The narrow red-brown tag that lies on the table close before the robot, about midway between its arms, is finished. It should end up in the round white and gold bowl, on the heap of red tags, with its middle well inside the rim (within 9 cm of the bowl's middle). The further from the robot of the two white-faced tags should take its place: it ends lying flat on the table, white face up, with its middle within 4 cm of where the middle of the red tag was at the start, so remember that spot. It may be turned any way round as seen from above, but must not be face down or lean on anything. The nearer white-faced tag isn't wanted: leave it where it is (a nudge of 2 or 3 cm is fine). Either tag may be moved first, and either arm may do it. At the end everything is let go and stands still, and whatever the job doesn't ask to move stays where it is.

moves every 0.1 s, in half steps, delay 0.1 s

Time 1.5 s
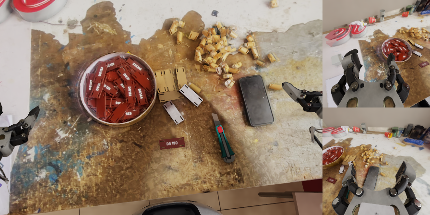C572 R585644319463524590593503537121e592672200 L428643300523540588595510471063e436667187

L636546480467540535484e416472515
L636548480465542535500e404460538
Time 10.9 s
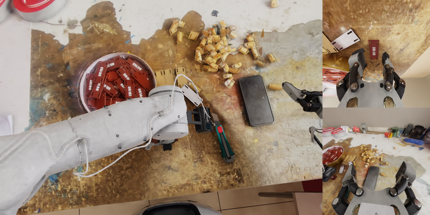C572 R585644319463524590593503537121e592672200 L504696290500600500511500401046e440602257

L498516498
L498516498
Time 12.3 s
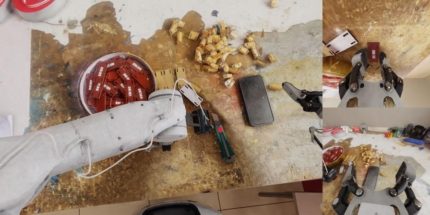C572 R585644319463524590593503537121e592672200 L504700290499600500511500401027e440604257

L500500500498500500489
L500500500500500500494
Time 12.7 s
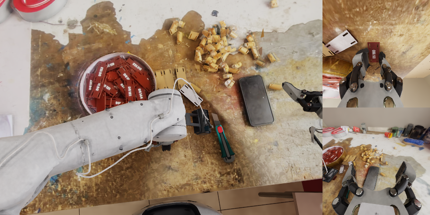C572 R585644319463524590593503537121e592672200 L504700290500600500511500401027e440604257

L500500500500500500504
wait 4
L500488502500500500490
L498476502
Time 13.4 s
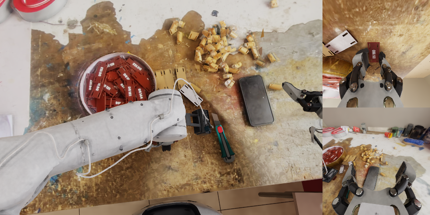C572 R585644319463524590593503537121e592672200 L503699290499600499511499401027e440603257

L486440517
L475410530
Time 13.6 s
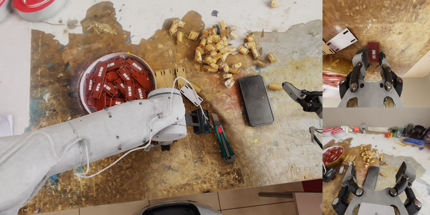C572 R585644319463524590593503537121e592672200 L502695290499600498511498401027e438600257

L453408560
L437424575
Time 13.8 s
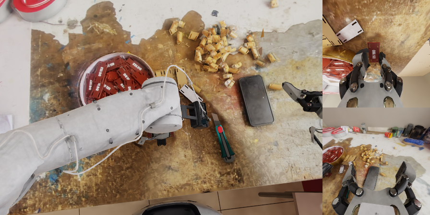C572 R585644319463524590593503537121e592672200 L498686295499600498510499400027e436596256

L420450587
L418468591
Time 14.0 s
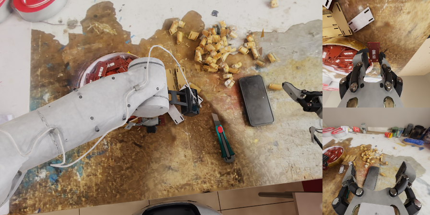C572 R585644319463524590593503537121e592672200 L490681303499600499510499400027e433594256

L416490589
L418504587
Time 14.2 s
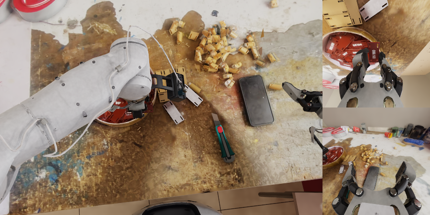C572 R585644319463524590593503537121e592672200 L482679313500600499510500400027e433594255

L432526568
L447538556
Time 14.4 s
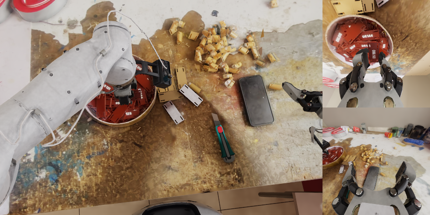C572 R585644319463524590593503537121e592672200 L474681320499600500510500401027e434597256

L467540533
L480536518
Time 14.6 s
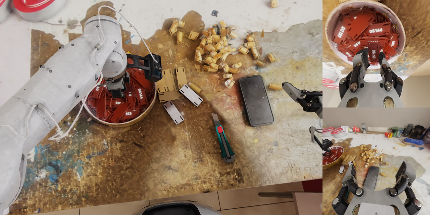C572 R585644319463524590593503537121e592672200 L470685324499600500511500401027e436600256

L493526507
L498516502
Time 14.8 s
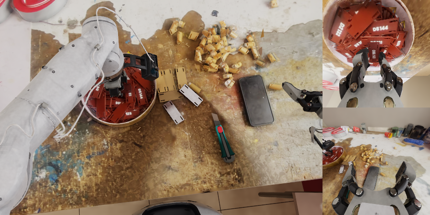C572 R585644319463524590593503537121e592672200 L469688325499600500511500401027e437602257

L500506500
hold
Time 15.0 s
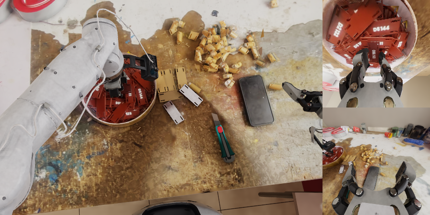C572 R585644319463524590593503537121e592672200 L469688325499600500511500401027e438602257

hold
hold
R488504499496498498460 L502498502500500500520
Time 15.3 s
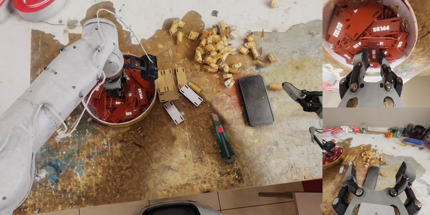C572 R585644319463524590593503537121e592672200 L469688325499600500511500401027e438602257

R476510500491496493460 L502498502500500500520
R438526501477488482460 L502498500500500500515
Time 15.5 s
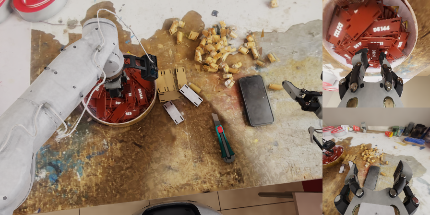C572 R583646319463528588592503538089e593672201 L469688325499600500511500401043e438602257

R406538500464482473460 L500496500
R384544500459478466470 L498476500
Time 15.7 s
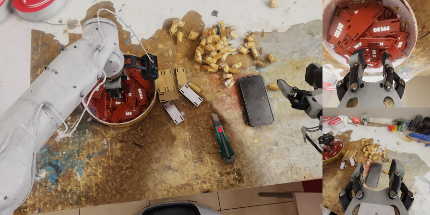C572 R575651319462544581590500543062e596671207 L469688325499600499511500401046e438602257

R382548500459476464485e555460601 L494456499
R384560500459474466500e551450611 L464426493502488500500
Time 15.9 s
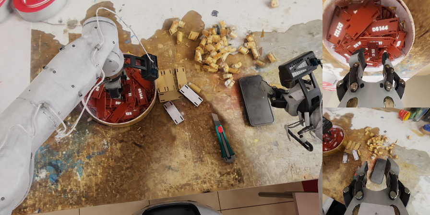C572 R562656319462560570587497550048e600667216 L469685324499600499511499401046e436600256

R392572499457474464500 L439406483502476500500
R398578501455476464500 L408414476502470500500
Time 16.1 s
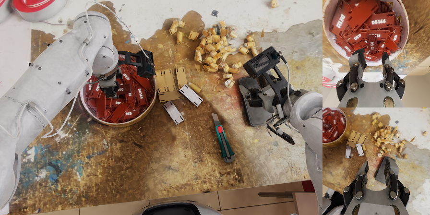C572 R550664318463575555581497558047e606660228 L462676322499600499520499402046e429595254

R413584502457476460500e538368644 L396436469502468500500
R435590506459478460500 L397460467500470500500
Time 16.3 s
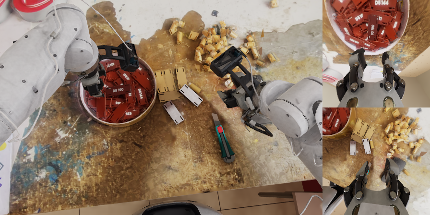C572 R540673317469587538575498566047e609649242 L452670319499600499531499405046e420590250

R445594507461480462500 L406474468500474500500
R455580504466484471500 L438486478500482500500e463472469
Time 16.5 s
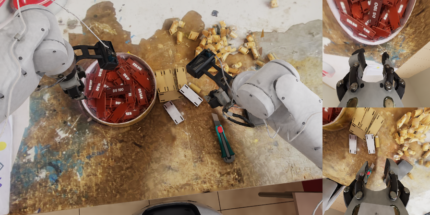C572 R534683317479595523570499571047e605641253 L442667316500600499540499409046e414588245

R471566506476486478500e439456557 L463492487500490500500e483472482
R488542505489494487500 L484492497
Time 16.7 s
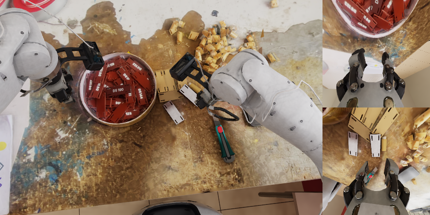C572 R531690318485598512566500575047e600636258 L439667314500600499544499410046e411586243

R494524503 L492496499
R498508502
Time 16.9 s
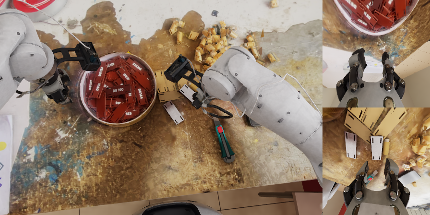C572 R530693318487599511566500575047e597635260 L438666314499600499544499410046e411585243

Re503486506
Re505486507
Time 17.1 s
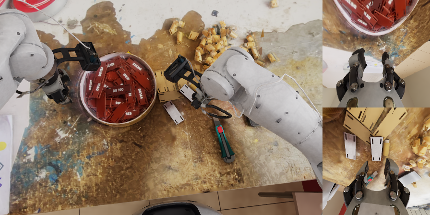C572 R529693318487599511566500575047e597634260 L438666314499600499544499410046e411585243

R504500504
hold
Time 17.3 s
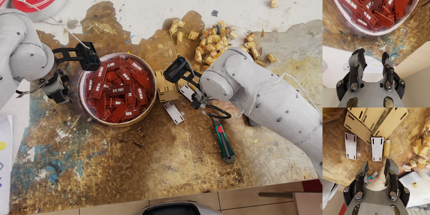C572 R530693318488599511566500575047e598633261 L438666314499600499544499410046e411585243

hold
hold
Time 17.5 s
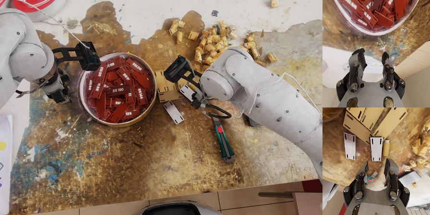C572 R530693318488599512566499575047e598633261 L438666314499600499544499410046e411585243

hold
R500506498
R500512496500502502500
R500520496
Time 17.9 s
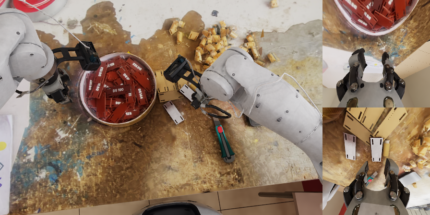C572 R530694318487598512566500575047e598634261 L438666314500600499544499410046e411585243

R500522498e510480505
R500518500e509472511
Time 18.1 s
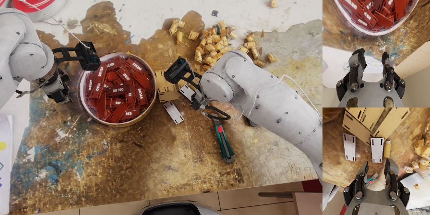C572 R529697317486598511567501575047e598633261 L438666314500600499544499410046e411585243

R508512505
R506508503502500500460
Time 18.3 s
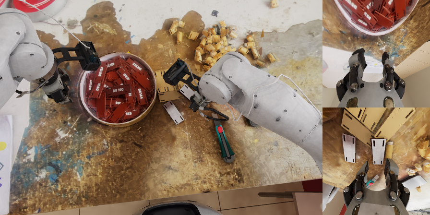C572 R529698318487598512566500575047e599631262 L438666314500600499544499410046e411585243

R502506500500500500460
R502504500500500500466e503478508
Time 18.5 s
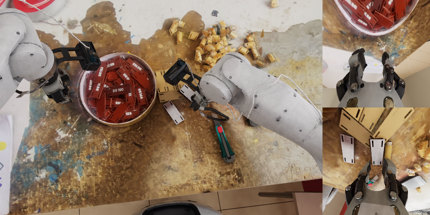C572 R529698318486598512567500575026e599630262 L438666314500600499544499410046e411585243

R502502500500500500474e505472510
R508502501500500498474
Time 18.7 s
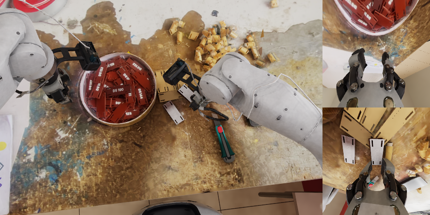C572 R529698318485598512566501575026e599629262 L438666314500600499544499410046e411585243

R506502501500500498474
hold
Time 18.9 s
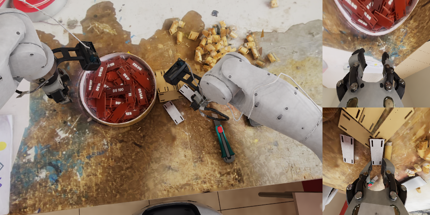C572 R529698318486598512566500575026e599628263 L438666314500600499544499410046e411585243

hold
hold
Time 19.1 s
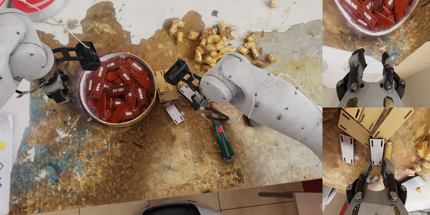C572 R529698318486598512566500575026e599628263 L438666314500600499544499410046e411585243

hold
hold
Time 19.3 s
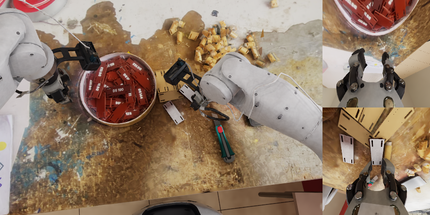C572 R529698318486598512566500575026e599628263 L438666314500600499544499410046e411585243

hold
R500492496
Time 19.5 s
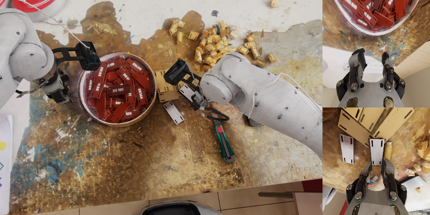C572 R529698318486598512566500575026e600628263 L438666314500600499544499410046e411585243

R500482496
R486458475498498498490
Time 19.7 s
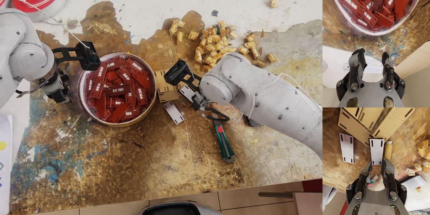C572 R530697317487598512566500575026e600627263 L438666314500600499544499410046e411585243

R474436454496496496490e505456512
R460442430495490493490e496452518
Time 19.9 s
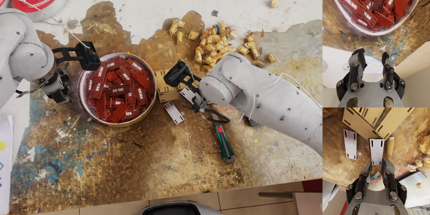C572 R527692312488599509566501575026e600624264 L438666314500600499544499410046e411585243

R461460420495488490490
R456484410493486489490
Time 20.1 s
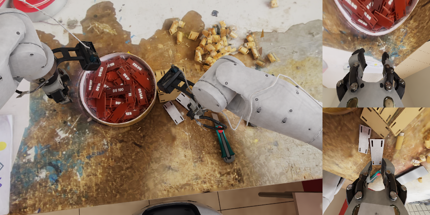C572 R524688304492599506564500577026e599621265 L438666314500600499544499410046e411585243

R454496410493486489490
R459512420493488489490e464480517
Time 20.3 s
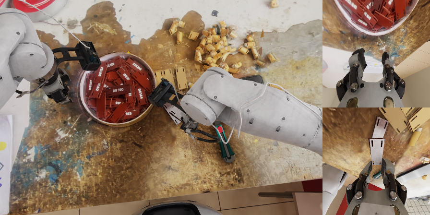C572 R520688294496600503561500579026e596620266 L438666314500600499544499410046e411585243

R464522429495488492490e462476517
R478528452499492494490
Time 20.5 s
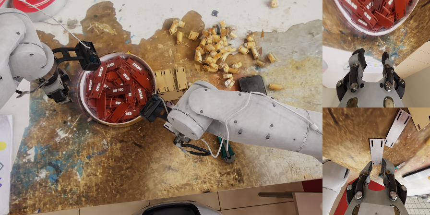C572 R517691287499600500558500582026e593619268 L438666314500600499544499410046e411585243

R481534466
R488530481
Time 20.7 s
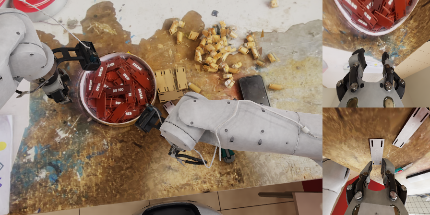C572 R515694284500600500557500582026e591619268 L438666314500600499544499410046e411585243

R493524487e489482507
R496514498e491468509
